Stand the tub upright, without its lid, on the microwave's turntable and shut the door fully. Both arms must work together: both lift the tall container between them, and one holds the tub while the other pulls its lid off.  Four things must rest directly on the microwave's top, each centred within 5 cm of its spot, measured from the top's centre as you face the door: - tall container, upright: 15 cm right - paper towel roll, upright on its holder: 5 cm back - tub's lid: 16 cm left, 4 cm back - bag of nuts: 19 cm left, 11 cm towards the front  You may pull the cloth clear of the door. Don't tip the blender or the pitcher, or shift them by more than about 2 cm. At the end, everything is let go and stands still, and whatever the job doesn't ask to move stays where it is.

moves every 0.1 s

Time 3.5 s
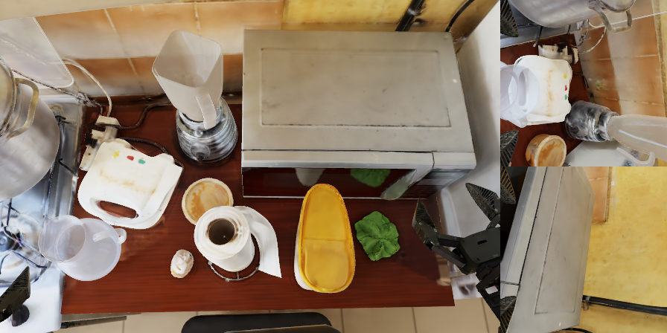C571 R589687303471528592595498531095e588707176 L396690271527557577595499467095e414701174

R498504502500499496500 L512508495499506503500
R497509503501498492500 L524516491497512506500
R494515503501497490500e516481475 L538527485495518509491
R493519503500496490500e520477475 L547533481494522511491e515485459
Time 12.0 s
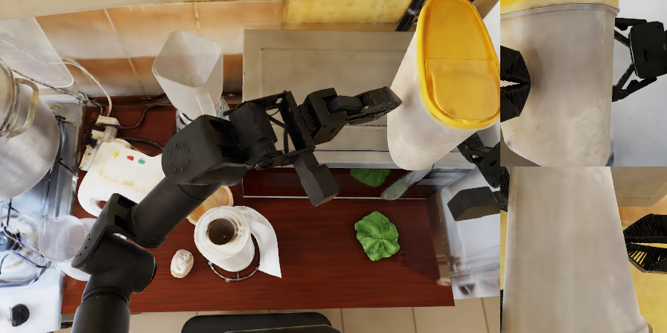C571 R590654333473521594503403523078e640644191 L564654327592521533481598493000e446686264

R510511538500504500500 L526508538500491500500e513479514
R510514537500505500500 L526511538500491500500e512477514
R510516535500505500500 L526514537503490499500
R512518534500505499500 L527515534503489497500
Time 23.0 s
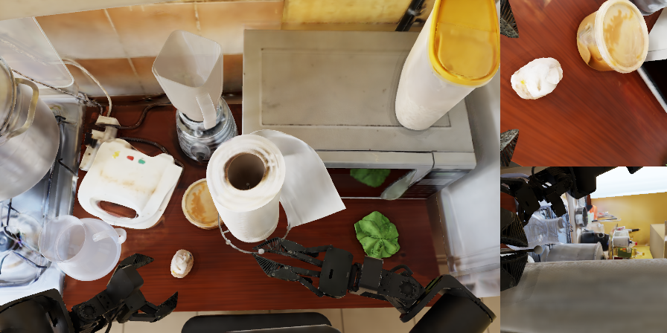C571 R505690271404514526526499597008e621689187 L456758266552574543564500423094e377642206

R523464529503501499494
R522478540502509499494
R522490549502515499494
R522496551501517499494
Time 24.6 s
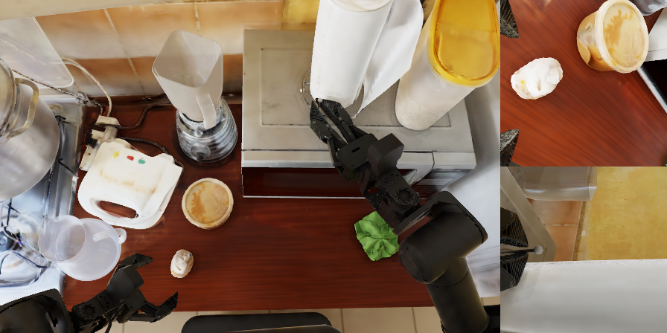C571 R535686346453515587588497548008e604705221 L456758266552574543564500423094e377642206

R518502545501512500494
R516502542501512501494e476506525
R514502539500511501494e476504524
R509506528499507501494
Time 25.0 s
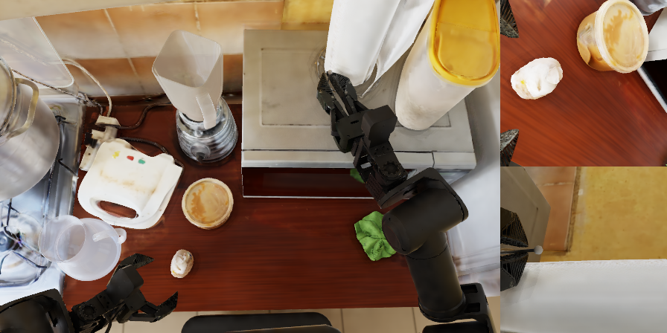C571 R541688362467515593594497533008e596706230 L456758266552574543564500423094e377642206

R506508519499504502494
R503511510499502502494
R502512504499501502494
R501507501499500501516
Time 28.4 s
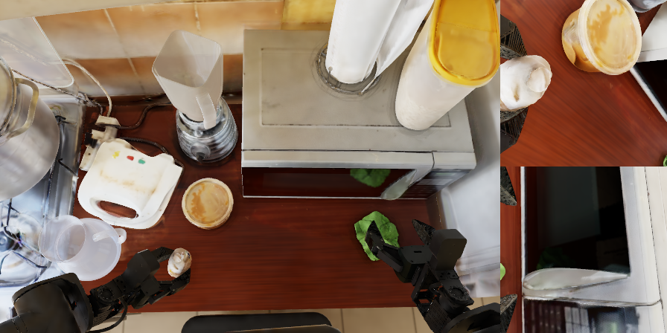C571 R582736295488562578599512505093e600695165 L462757273551575542564499424047e378651206

R508554479485503494500 L507457509503501498490
R505549479486501493500 L507458509503500498490
R502546477487499494500 L508459509
R501533483491499495500 L507467507
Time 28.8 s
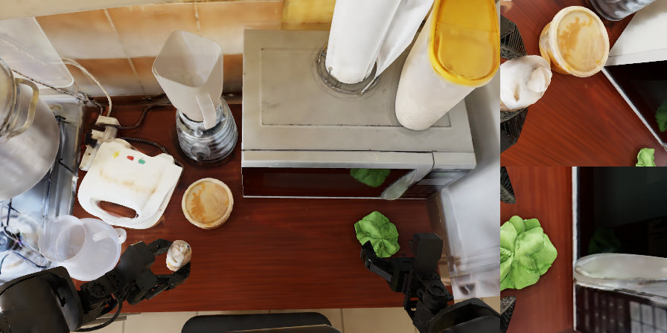C571 R585755286497576565600502502095e601696167 L465742276553573544565499424047e377640207

R500525487493499496500 L505474506
R499512494497499499500 L503486504
R499503499 L502493503
L502497501e501495503
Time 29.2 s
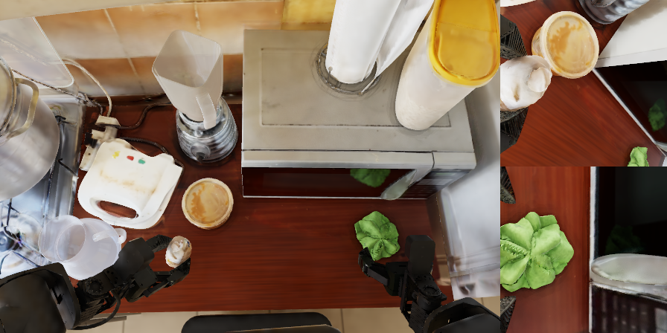C571 R585760284498579562600500502095e601696167 L465738277552573544565500424047e378636207

L502497501
L502499499
hold
L502499500
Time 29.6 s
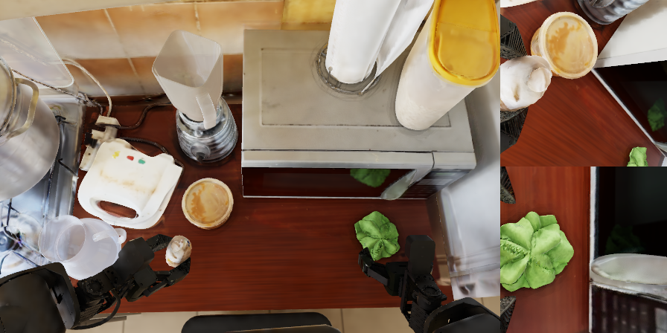C571 R585760284498579562600500502095e602696167 L465738277552573544564500424047e378635207

L501499500
hold
hold
hold
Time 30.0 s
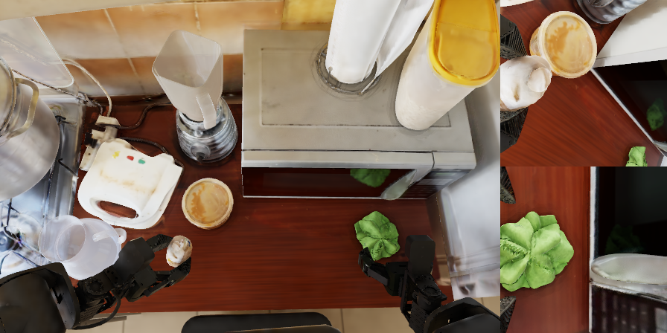C571 R585760284498579562600500502095e602696167 L465737277553572544564500423047e378636207

hold
R501509505 L507493508500497499490
R502518510 L515486516500494500490
R500521514 L521474524501493500490
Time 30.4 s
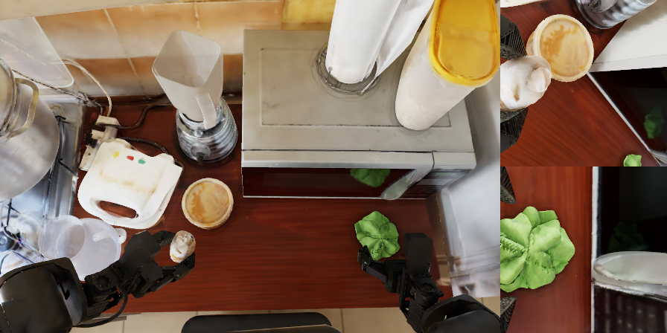C571 R586765286499579562600500502095e602697169 L468735280549574546569499428047e378641208

R499520516 L523465529502494499490
R499516514 L522459533503495500490
R499512512 L521456534503495500490
R499505507500500500460 L521453537503497499490
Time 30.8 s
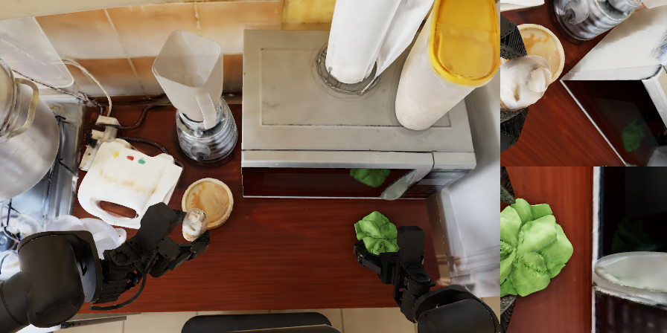C571 R586771291498579562600500502093e602699174 L476721291545575549575499434047e381659216

R499500504500500500460 L520453538503498499490
R500499502500500500460 L521452539503498499490
R500499501500500500460 L522456537
R500502497499500500460 L524460537
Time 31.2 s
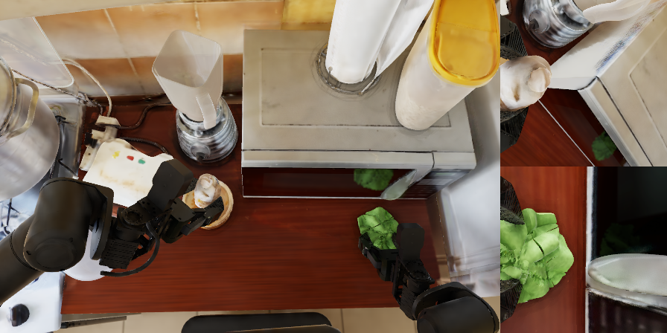C571 R585770292498578563600500503057e602700175 L483706303544574551577499436047e389670233

R501503497499500500460 L525463537
R501504497499500500460 L530470536501500501490
R501504497499500500460 L533476536
R506494489499502500490 L538485534
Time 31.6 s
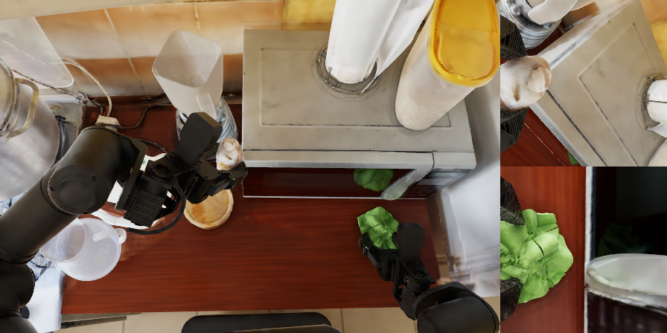C571 R586769292498578563600501502055e602699174 L496694320543574552577500436047e404666254

R511485482498503500490 L539490534500499500490
R524491472498507499460 L539497531
R535501466499510499463 L539500529499499501490
R538506461498511500475 L534505523
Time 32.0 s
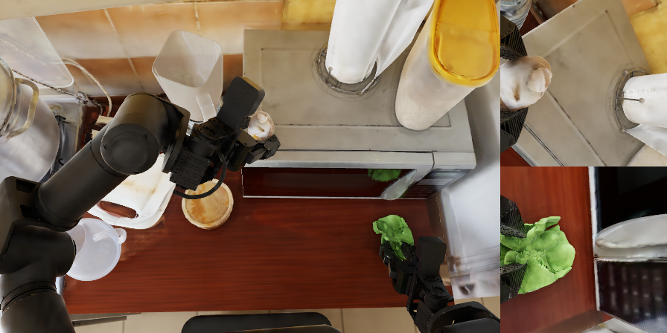C571 R594765285503577563600501494027e601695166 L509693331542574552578500437047e418664266

R538507460498511500475 L529508520500499500490
R531507466498508499475 L518512513
R524507471497506499490 L512514506
R513506482497504500540 L505515502
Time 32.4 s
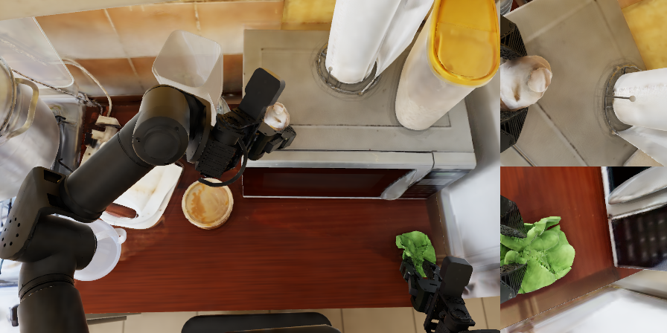C571 R606765275510577563599500483027e598689156 L517697338542574553578500438047e426665269

R505506489498502500540 L503515499
R502505494498501500540 L501509499499500501522
R500501498499500500531e508495500 L501504498499500501522
R500499501500500500518e509494500 L501501499500500500518
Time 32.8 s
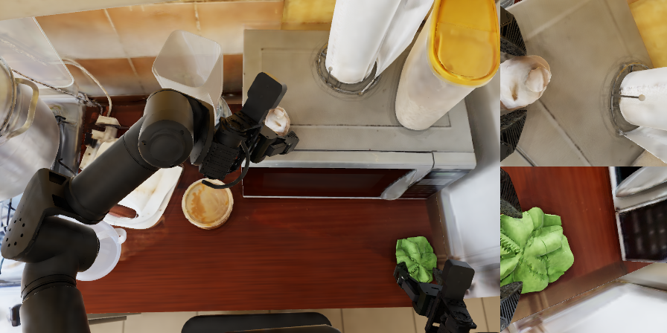C571 R608766272511579561598500482074e598687155 L518700338541574552579500438063e426667269

R500501499500500500510 L500501500500500500508
hold
hold
hold
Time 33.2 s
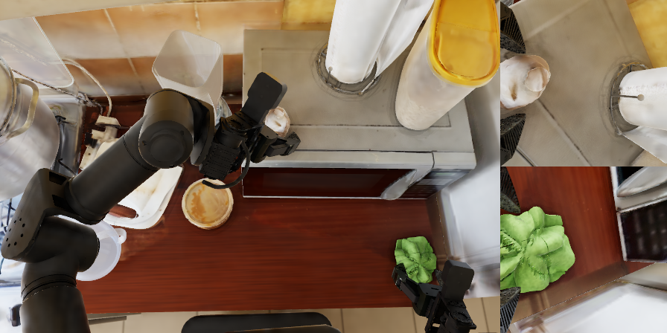C571 R607767272511579561598500481080e599687155 L518700338542574553579500438068e426667269

hold
hold
hold
hold
R500494497 L495489494
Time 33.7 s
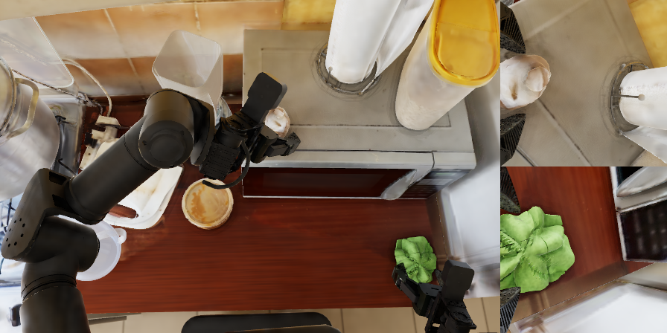C571 R607766272511579561598500481080e599686155 L518700337541575552579499438068e426666269

R499487494 L490478488
R500482492 L483468484503501500500
R499481491 L479465480505502500500
R499482498503498500494 L474488475512509502496
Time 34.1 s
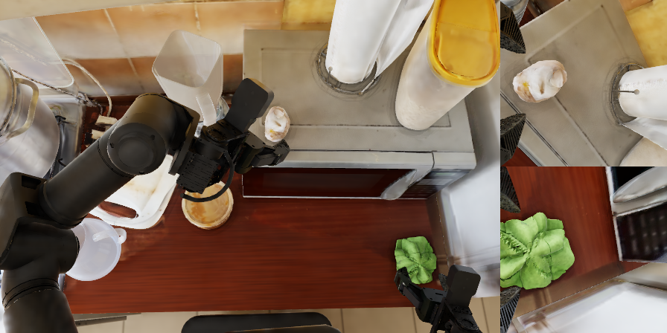C571 R606760269510578561598501482080e599683152 L511690329543572554576504435067e417664265

R498482507506496500494e507485493 L471511472518514504500
R497486514509494500485e510486496 L470527468517514505492
R496489520511491500488 L472527470516514505494
R496495517511491501483 L473527472514513506492
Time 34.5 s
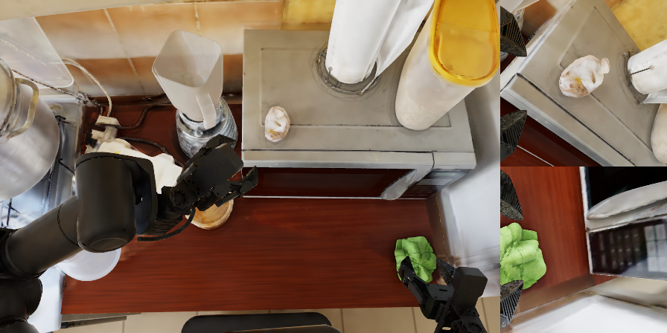C571 R605754275504570572600503491068e601678150 L501697320548562561562525426061e403673250

R495495517512491501488 L473525474514511507494
R495497515511492501484 L473527475514511508492
R496497515511492501489 L472531473513511509494
R496496517513491501486 L469536473513510511491
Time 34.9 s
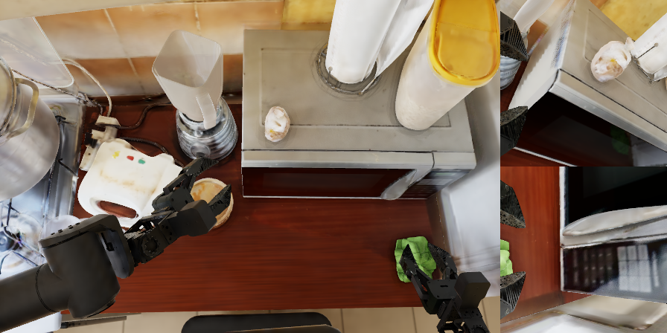C571 R602750284491553584600506507049e601679151 L487707312552551569544553428051e385665225

R496496517513491501490 L469539474513510512493
R496497516512492501488 L469544474513510513489
R496495517513492500492 L467547475515510514492
R496495517513492500494 L468552476515509514490
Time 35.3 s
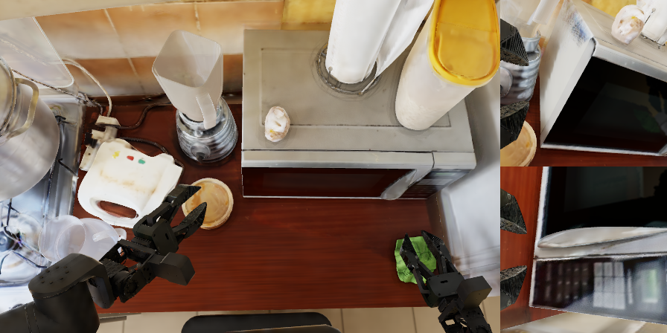C571 R600748290479536591598504521037e601685155 L475721304553543573520578440040e379656210

R496496518513492501500 L470554477515508513493
R496495519512492500500 L475556477517507512495
R496495519512493500500 L477558476517507512500
R495497521509495500500 L484556475516506511500
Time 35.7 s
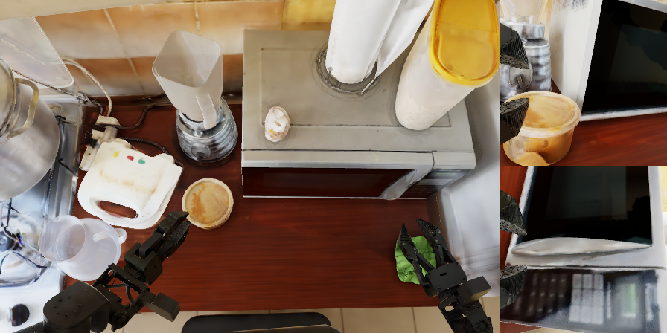C571 R598746297468520593595501532035e600693163 L465741296554532578497593464034e380661207

R495501523505498500500 L486552479516505510500
R494499520 L491541483511503507500
R495499515 L493531488507502505500
R498500508 L497514494504501502500
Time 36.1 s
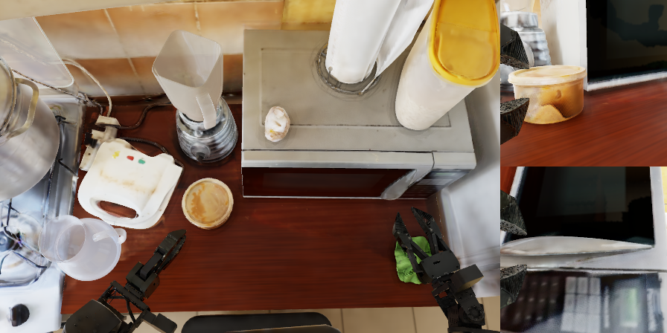C571 R596747303467517593594500533035e600697168 L462755290555525580486597480034e383672206

R499499503 L499506497e502506494
Le501503495
hold
hold
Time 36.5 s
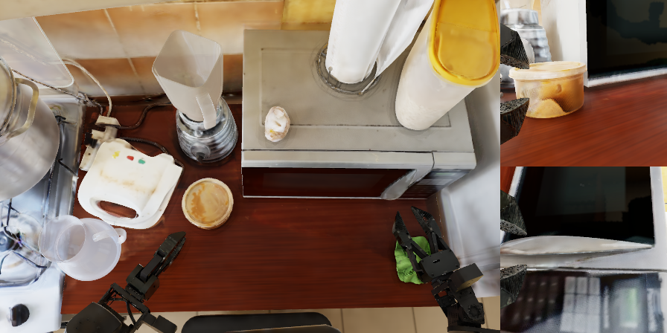C571 R596747303467517593594500533035e600698169 L462756290554525580486597480034e384673205

hold
hold
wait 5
R497502512 L507500509
R493504525 L514499518
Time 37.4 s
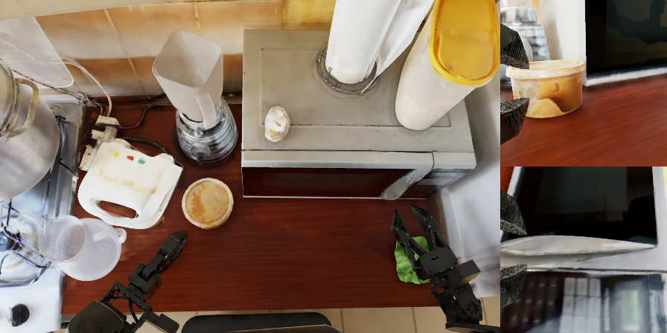C571 R595747305467517593594500533035e600698170 L463757290554525580486597479034e384674205

R493503525 L514497520
R495502520 L510497517
R496502510500500500465 L505498509501500500465
R495500504500500500465 L502498504501500500465
